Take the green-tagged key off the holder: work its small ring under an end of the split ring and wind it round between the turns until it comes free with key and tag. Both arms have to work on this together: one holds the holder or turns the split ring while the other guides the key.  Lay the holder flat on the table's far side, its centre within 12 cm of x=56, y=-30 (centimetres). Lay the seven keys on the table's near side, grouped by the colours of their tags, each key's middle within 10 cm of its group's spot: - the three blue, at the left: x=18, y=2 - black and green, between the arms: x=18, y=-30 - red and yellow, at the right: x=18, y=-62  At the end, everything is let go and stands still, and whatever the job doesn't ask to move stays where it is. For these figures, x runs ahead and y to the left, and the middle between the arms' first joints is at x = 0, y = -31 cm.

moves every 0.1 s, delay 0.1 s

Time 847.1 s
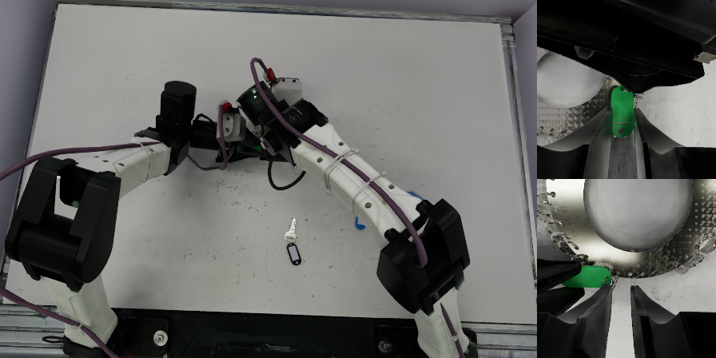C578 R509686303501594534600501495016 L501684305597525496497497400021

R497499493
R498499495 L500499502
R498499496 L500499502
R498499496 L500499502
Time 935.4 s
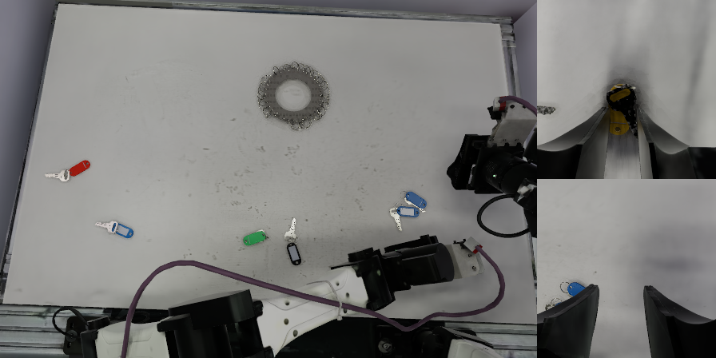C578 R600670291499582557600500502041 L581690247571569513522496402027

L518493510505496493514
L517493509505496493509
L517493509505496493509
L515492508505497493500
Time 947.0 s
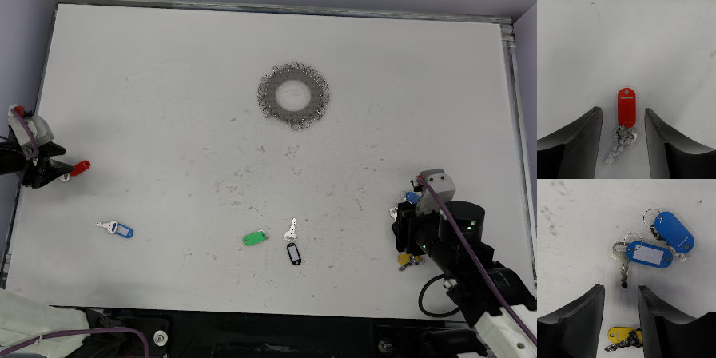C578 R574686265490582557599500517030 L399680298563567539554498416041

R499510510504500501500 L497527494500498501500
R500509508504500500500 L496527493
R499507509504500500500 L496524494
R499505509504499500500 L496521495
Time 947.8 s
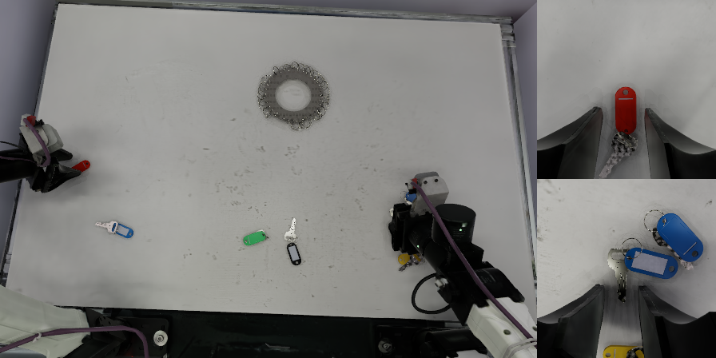C578 R574691267490580559599499517030 L399687298562567540554499416041

R499506504 L498518494
R500506501 L498514494
R500506498 L498512494
R501506497 L498512494
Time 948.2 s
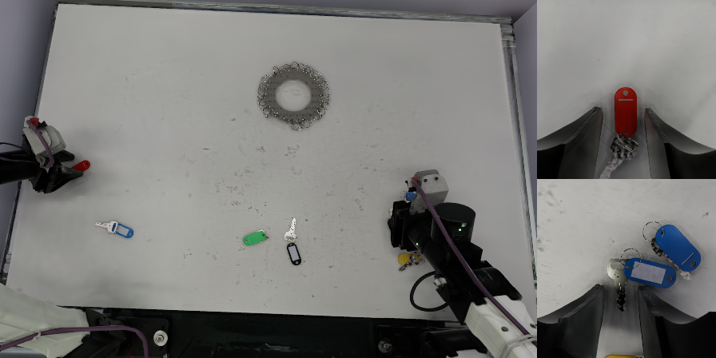C578 R574691268490578561599499517030 L399689298562567540554500416041

R500506497 L498510494
R501506497 L498507495
R500506497 L498504496
R501506496 L498504496
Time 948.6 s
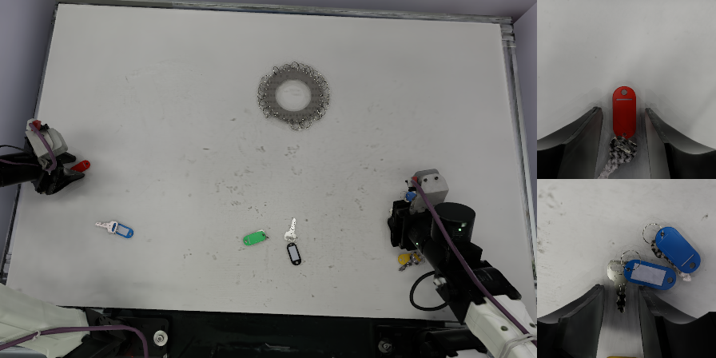C578 R574691269490578562599499517030 L399691297562567540554500416041

R501506495497500500500 L498504496
R501506494496500500500 L498504496
R501506494496500500500 L498504496
R500506494497500500500 L498504496
R500505494497500500500 L498504496
R500505494497500500500 L498504496
R501506494496500500500 L498504496
R501506494496500500500 L498504496
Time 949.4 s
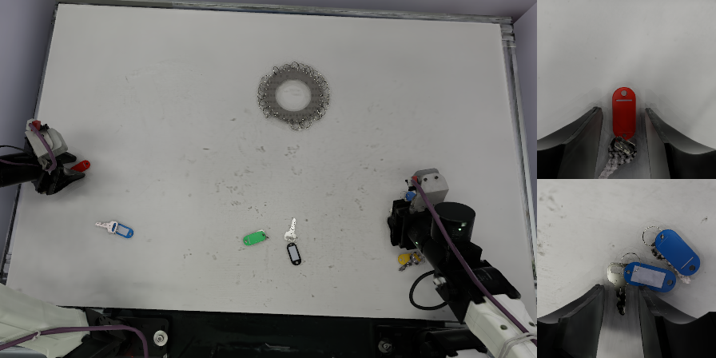C578 R574691269490577562599499517030 L399690297563567541555500416041

R500506494496500500469 L498504496498500500460
R500505494497500500469 L498504496498500500460
R500505493497500500481 L496504497498500501471
R500506492496500500492 L496503497498500502480
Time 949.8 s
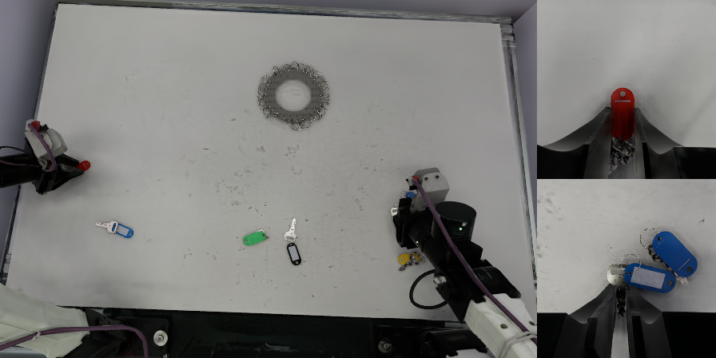C578 R575691270490577563599499517008 L400690297563566541555499417021

R500506492496500500492 L496503497498500502480
R500506492496500500492 L496503497498500502480
R500506492496500500492 L496503497
R500506492496500500492 L496503497
R500506492496500500492 L496503497
R500506492496500500492 L496503498
R500506492496500500492 L496503498
R500506492496500500492 L496503498
R500506492496500500492 L497502499
R500506492496500500492 L497502499
R500506492496500500492 L497502499
R500506492496500500492 L497502499
R500506492496500500492 L497502499
R500506492496500500492 L497502499
R500506492496500500492 L497502499
R500506492496500500492 L497502499
R500506492496500500492 L497502499
R500506492496500500492 L497502499
R500490492496500500492 L497490499
R500474492496500500492 L497478499
R489461491496498500492 L497467499
R477449496500496501492 L497456501
R462455501503493502492 L497457506504499501490
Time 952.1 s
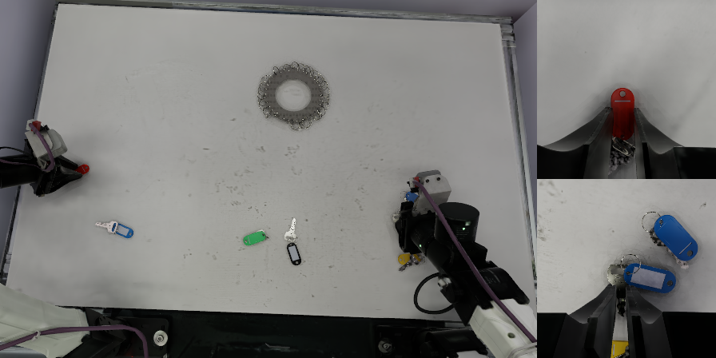C578 R572686266489581558598499520008 L399690293562570534554492417021

R455468500504493503492 L498458513509499500490
R454481498503494503492 L499460518512499500490
R468484503504498503492 L498460521514499500490
R466481508506498504492 L498460522514499500490
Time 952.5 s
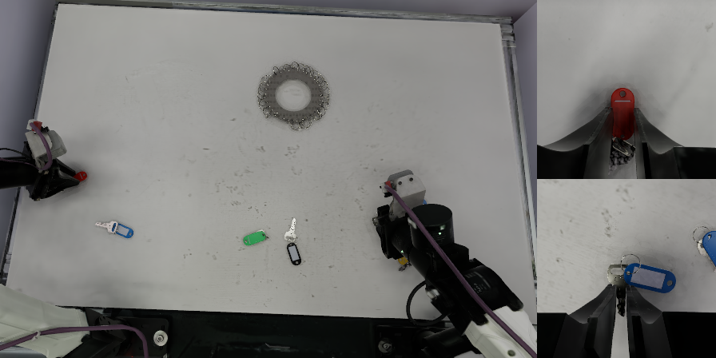C578 R559683263481582554594500534008 L399690291562572530554488417021

R462478512508498505492 L499460522515499500490
R450476512509495505492 L499462523515499500490
R459475515510497506492 L498465524516499501490
R457473518511498507492 L498470523515499500490
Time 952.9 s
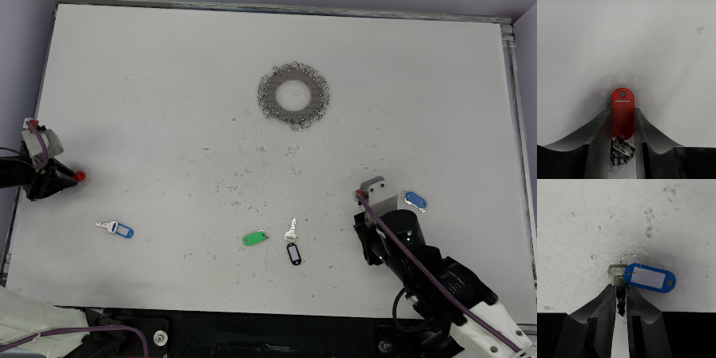C578 R550684260478583551591499542008 L399686290562572530554488417021

R500500500500500500492 L500500500500500500490
R500500500 L500500500
R505499501 L500502499
R497494502
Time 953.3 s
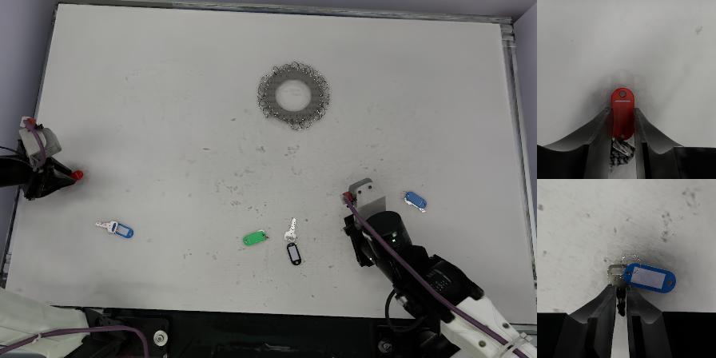C578 R550686259480584550591498541008 L399686290562573530554488417021

R494492503503499502492
R494492503503499502492 L500502501
R489478504503499502492 L506496505503501499490
R484464505503499502492 L512490510506501499490
R470458506504496503492 L516487513507502499490
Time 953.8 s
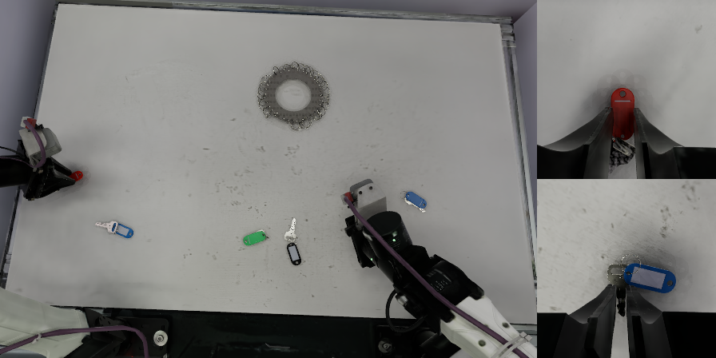C578 R550686259480585548591498542008 L399686290562573530554488417021

R459456509506495505492 L520483516509502499490
R459466507506496505492 L524483515509502497490
R458480503504496504492 L531487512506503495490
R456485504504496505492 L538491508503504492490
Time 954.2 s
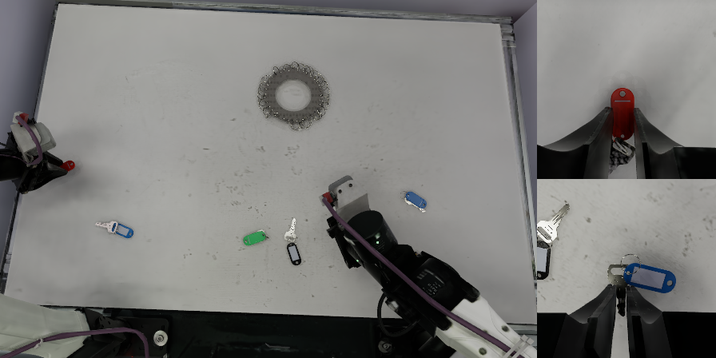C578 R538678259473583548586498551008 L396679296556573540556502417021

R450485506506495506492 L541495505502504490490
R457482510507497508492 L542498502500505490490
R452478513509497510492 L540502498498505490490
R448477514509497511492 L538506494496504490490
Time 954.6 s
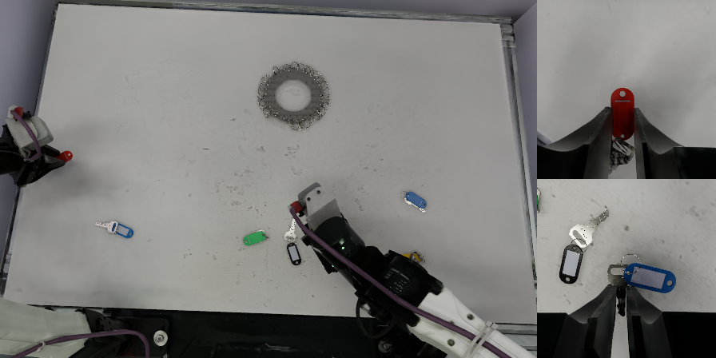C578 R529680257470585544581498559008 L397676298556571543555507417021

R439477513509495512492 L537509493495504490490
R448478513508497511492 L537509492495504490490
R448477512508497511492 L537509492495504490490
R445476511509497512492 L532507492495504491490
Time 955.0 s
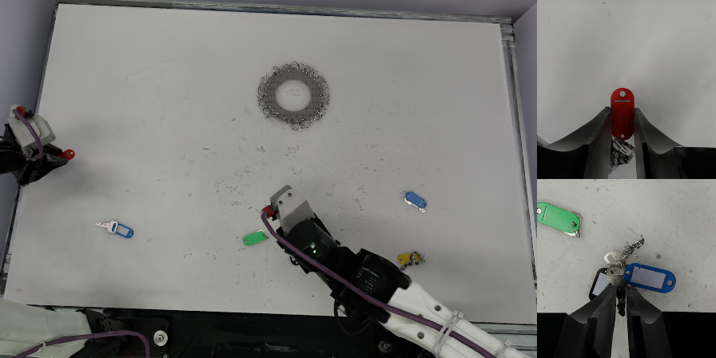C578 R517680257465583544576498565008 L401677298559569542554504416021

R437476510509495512492 L520504494497502493490
R447477509508496512492 L508501496498500496490
R447476510507497511492 L503501496
R446476509507497512492 L501501496
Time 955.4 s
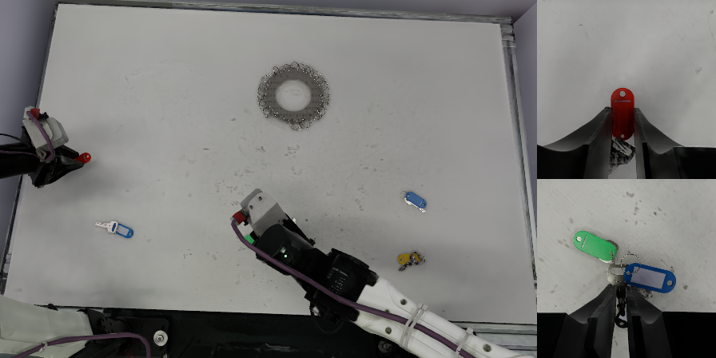C578 R506681257460581543572498570008 L406678297563567539553500415021

R437476507508495512492 L500501497
R447477506507496511492 L499501498
R447477505507495511492
R445475506507493512492
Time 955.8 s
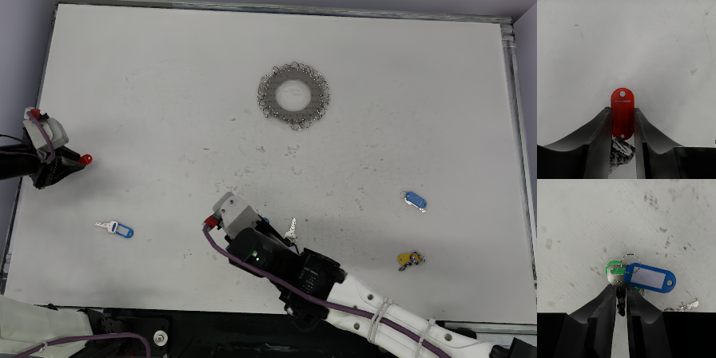C578 R494681256455579542567499574008 L407678297564567538553499415021

R437475505507491513492
R446476503507492512492
R445476501506490513492
R443475499506488513492
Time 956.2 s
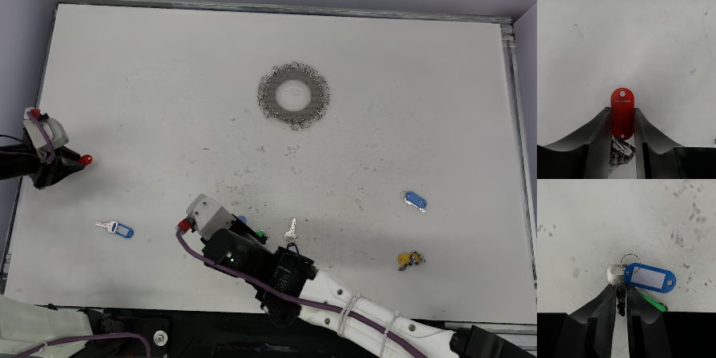C578 R483681257450577541562499579008 L407678297564567538553498415021

R434474499506486514492
R442474499506488513492
R443474496505488513492
R443474496505488513492
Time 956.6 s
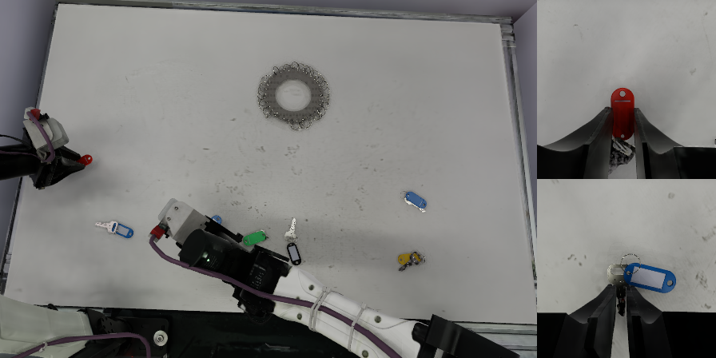C578 R471682256443574537553499585008 L407678297564567538553498415021

R437473496505487514492
R444474496505489513492
R450475495504490512492
R455473496504491512492
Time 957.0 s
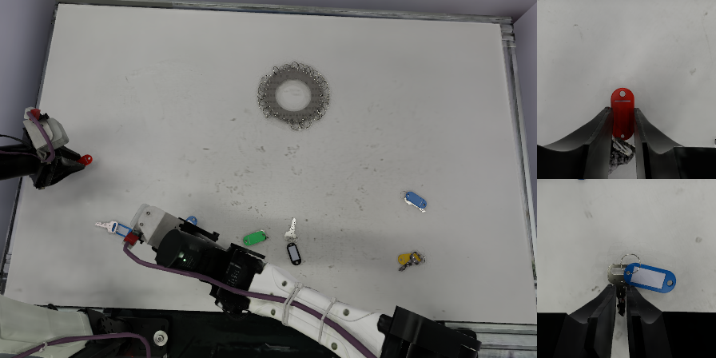C578 R459682255437571532545500589008 L407678297564567538553498415021

R456472497504492512492
R460473496504492512492
R464473496504493511492
R467473496503494511492
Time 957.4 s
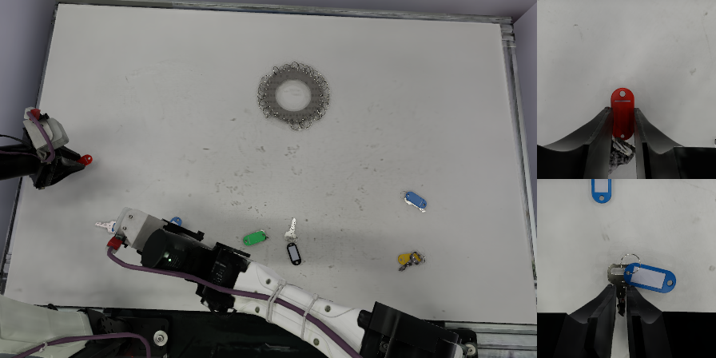C578 R452682254433569528539500592008 L407678297564567538553498415021

R468472498503495511492
R469472498503495511492
R470473498503495510492
R470473497503495510492
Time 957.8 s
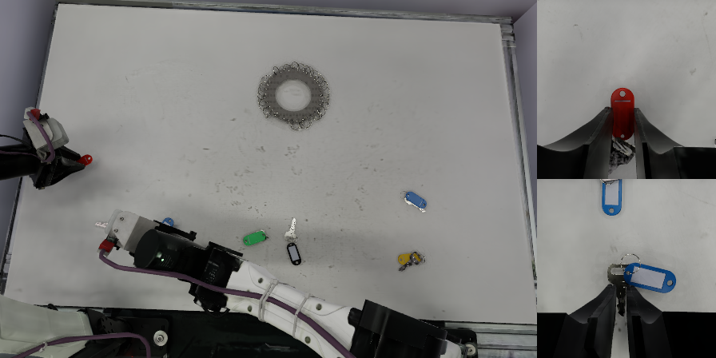C578 R449682254431568527537500593008 L407678297564567538553498415021

R473473497503496510492
R477474497503497509492
R480474498503497509492
R480474499503498509492
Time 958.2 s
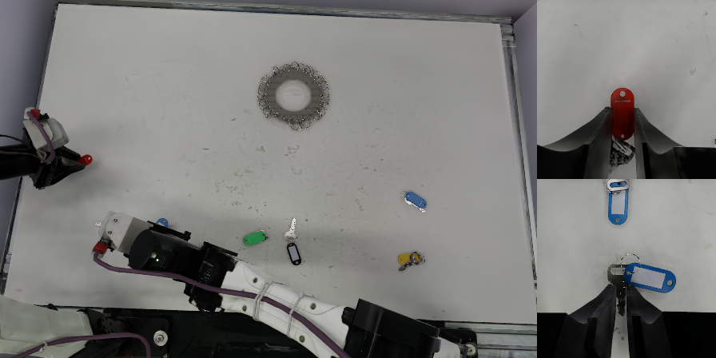C578 R446682254430567526535500594008 L407678297564567538553498415021

R480474499502498509492
R480474499502498509492
R482476499502498508492
R488483499502499506492
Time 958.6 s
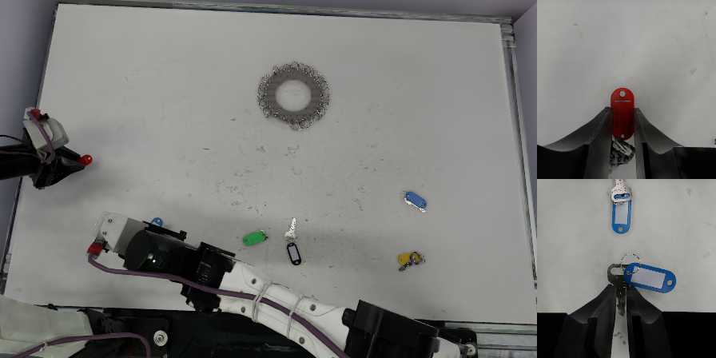C578 R443678254427563526533500594008 L407678296564567538553498415021

R495492500501499503492
R499497501
hold
hold
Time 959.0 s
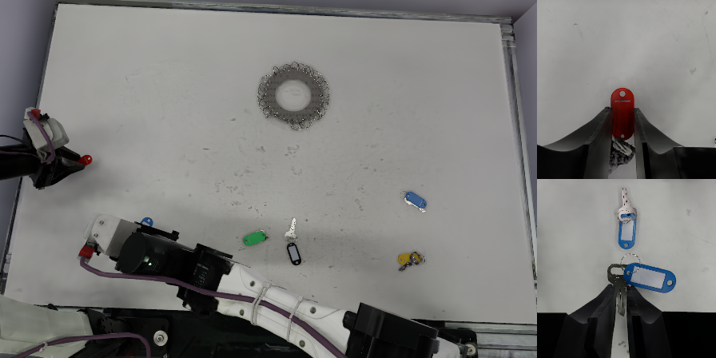C578 R441676253425561526532500595008 L407678296564567538553498415021

R501499501
R501499501
hold
R501499501
hold
R501499501
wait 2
R501510502500501499492
R500520502499502498492
R500529503499502497492
R500539503499502496492
R501539503499502497492
R501533502499502498492
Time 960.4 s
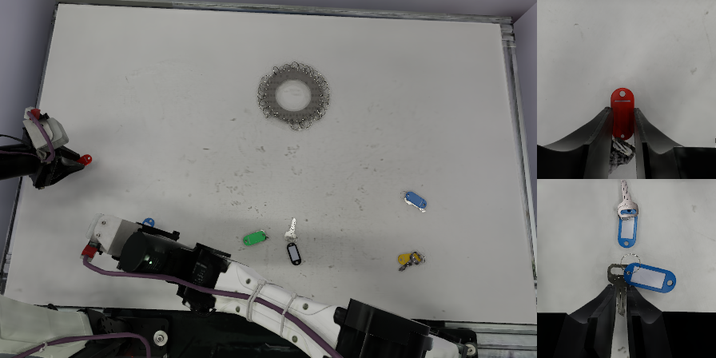C578 R440683254426563525532500595008 L407678297563567538553499415021

R501521502
R503516501
R504516501499502498516
R506518500499502498516
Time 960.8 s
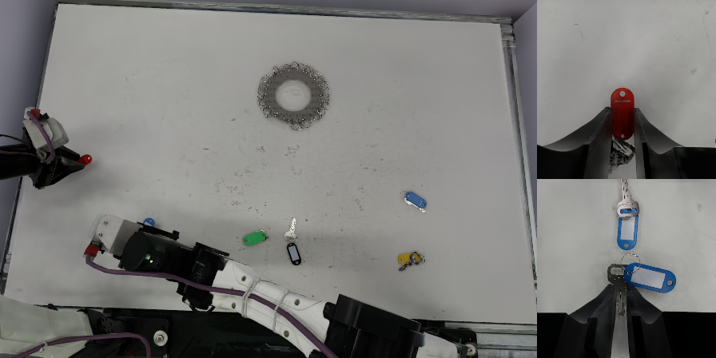C578 R439683254425561525532500595009 L407678297563567538553499415021

R506518500499502497514
R506518500499502497500
R507518500499502497500
R506515500499502497500
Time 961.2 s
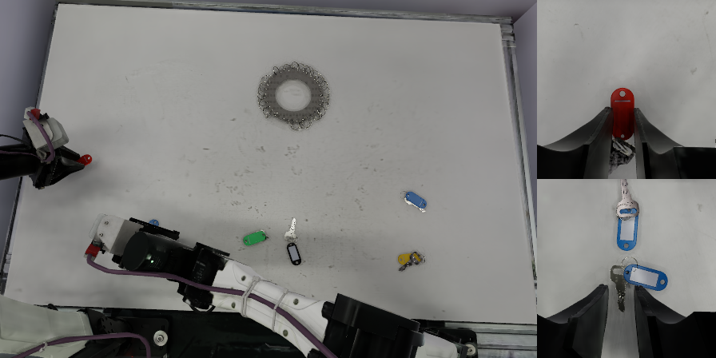C578 R440686254426562526533500595023 L407678297563567538553499415021

R504509500
hold
R499497500
R501482501
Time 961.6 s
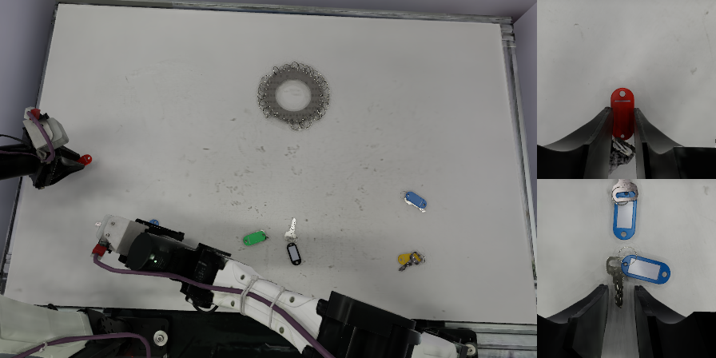C578 R441689254427564526534500594023 L407678297563567538553499415021

R503467502
R504464502
R515457507500503501518
R523448511500506502518
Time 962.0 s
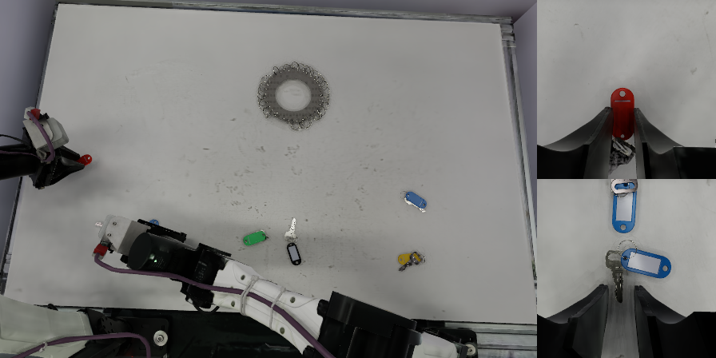C578 R443689254429566526534500594025 L407678297563567538553499415021

R529447514500507502514
R539458518499509501500 L515500498500501500490
R545474518499510499500 L530500496
R550487516498510497500 L544500493500502500490
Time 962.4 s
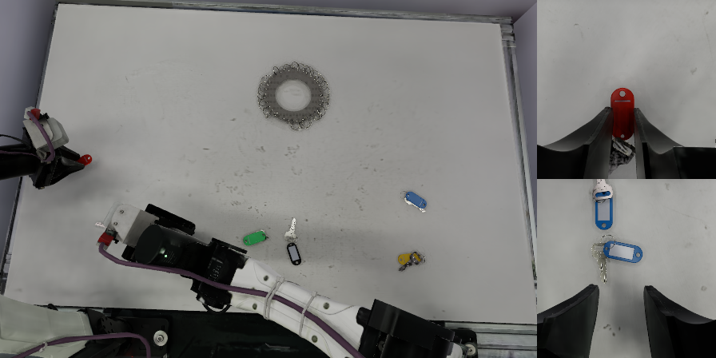C578 R452677258430564532542501591041 L408678297563567539552500415021

R536490511499507497500 L539500492
R533485511499507499500 L537500493
R534481513499508500500 L536503494
R544482514499509499500 L544506489497498498490
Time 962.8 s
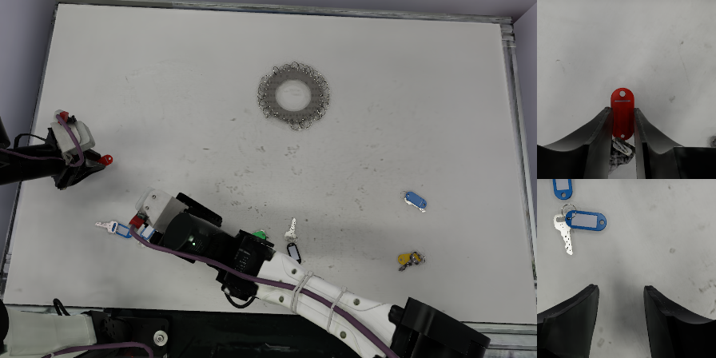C578 R462679262435567536549501587041 L419676296564567537549501413021

R533481511500507500500 L536504492
R534481514500508500500 L534503494
R537485513499508499500 L534504494498498499490
R545489513499508498500 L542506490
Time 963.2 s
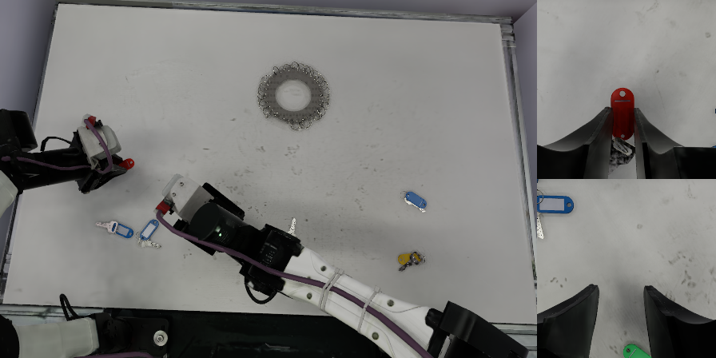C578 R474676267439568541557501582041 L432676293565567536549500413021

R535488509499506499500 L535504492
R536486511499507499500 L533504493499498500490
R537487511499507499500 L533505494499497500490
R544489511498507497500 L541507491
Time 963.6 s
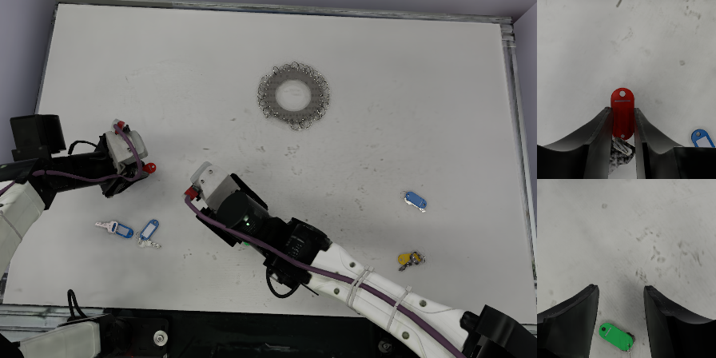C578 R483675271443569545562501578041 L442676292566567535546500411021

R535490507499506498500 L533506493
R536489509499506498500 L531504495499497499490
R539492507499505498500 L531504496499497499490
R546493508498506497500 L539506493
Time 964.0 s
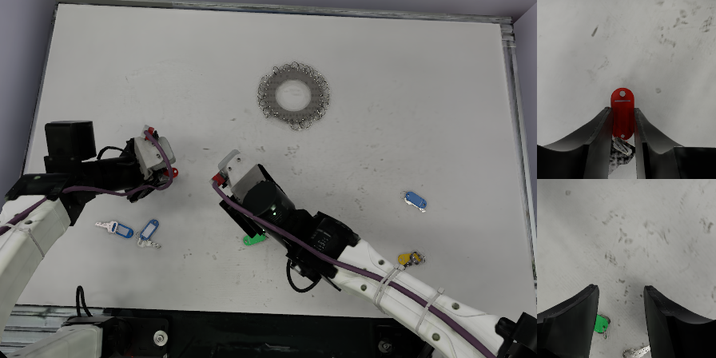C578 R495674275448570549569501572041 L455676289566567534545500411021

R537492506498504498500 L533505493
R536491506499503498500 L531505495499497500490
R536492505498502497500 L531504497500496500490
R543495504498502497500 L539505494500497500490
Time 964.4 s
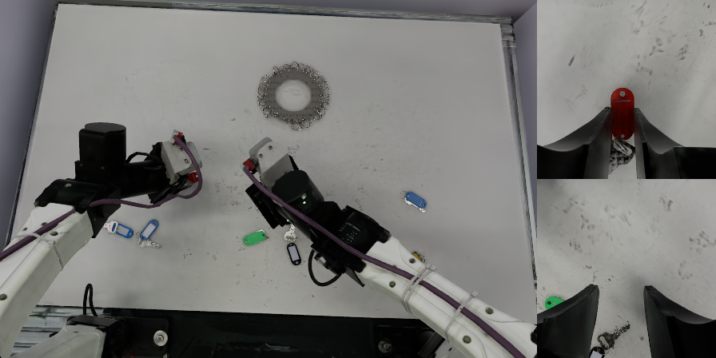C578 R507673279453570553576501566041 L466676287567567531543499410021

R534494503498501497500 L531505494
R536494502498501497500 L529504496500496500490
R536494502498500497500 L530503497501496500490
R543496503498501497500 L538504496501497500490
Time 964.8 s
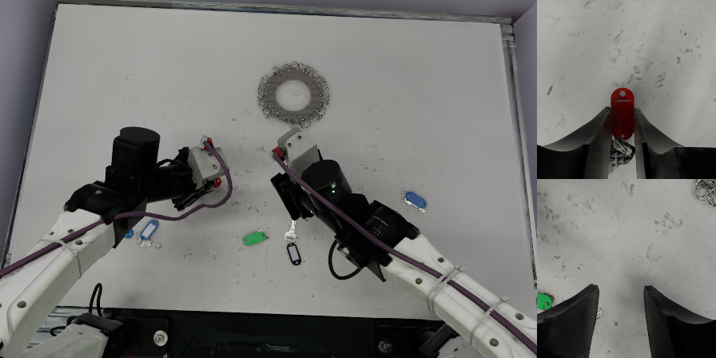C578 R517672283457571555580501560041 L477676285567567530542499409021

R535496501498500497500 L531505496
R534495500498501497500 L530505499500496500490
R534496499497501497500 L531507501500495500490
R542497501496503497500 L540507500500496500490
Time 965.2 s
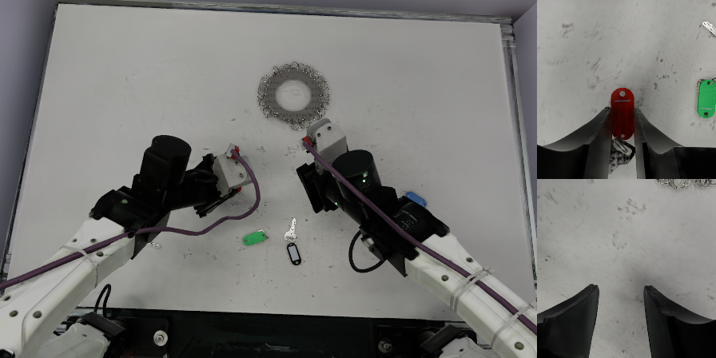C578 R528671286462572558584500555041 L487676281568567529539499408021

R534497500496502498500 L534503502501497499490
R533497499496502498500 L535498507503496498490
R533497498496502498500 L537496508503495498490
R541497500495504498500 L545498506503496498490
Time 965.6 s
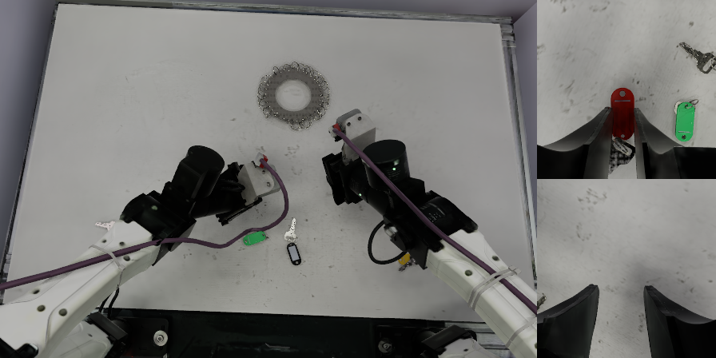C578 R540671289468574559588501547041 L498678278567569527539498408021

R533496499496503498500 L537499505503497498490
R532497498496502498500 L536500505503496498490
R531496498496502498500 L537499506503496498490
R539494502496504498500 L546498505503496498490
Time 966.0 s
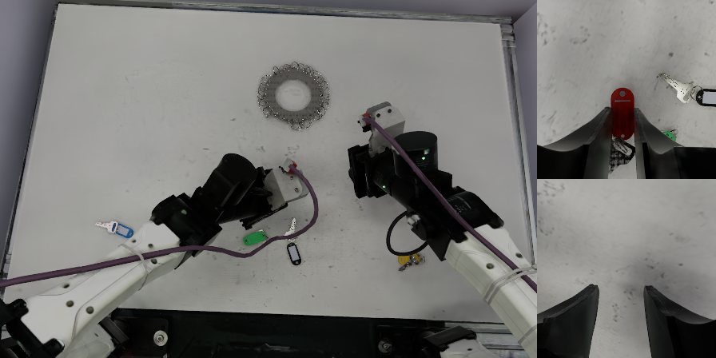C578 R552671292474576560592501539041 L509678276567569526538498408021

R531493501497503499500 L538498504503497498490
R529490502497502499500 L537498503502497498490
R528487505498501500500 L537499504502496498490
R535486508498503500500 L546500502502497498490
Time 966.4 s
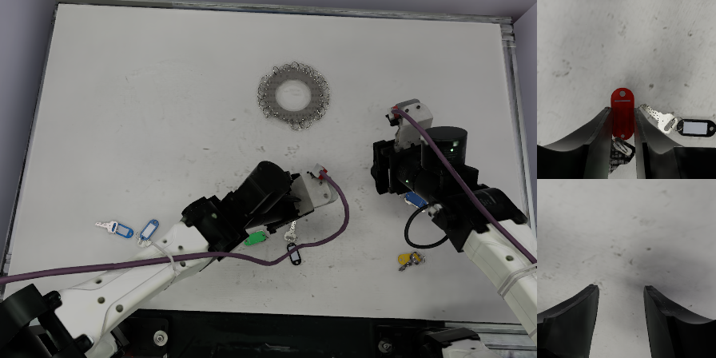C578 R563672293481578559595501530041 L520677274568569526536499407021

R528487507 L536502500502497499490
R526491506498501499500 L536503498501497499490
R526494505496500499500 L536502500501496499490
R535494508496502499500 L545502499501497499490
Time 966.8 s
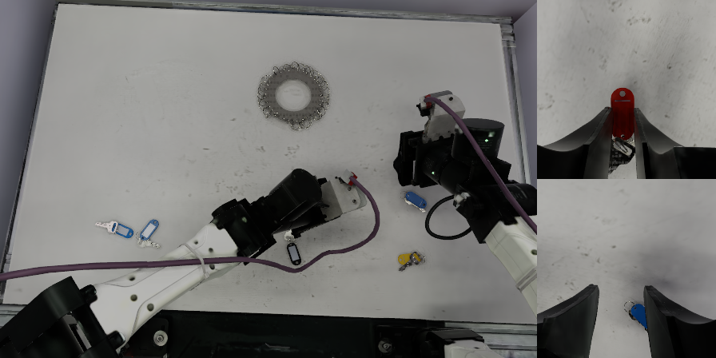C578 R574670296487579560598500522041 L532676273569568526536500407021

R529493507497501500500 L535504498
R528492506497501500500 L533506495
R527492506497501500500 L533507496500497500490
R534492509496502500500 L542506496
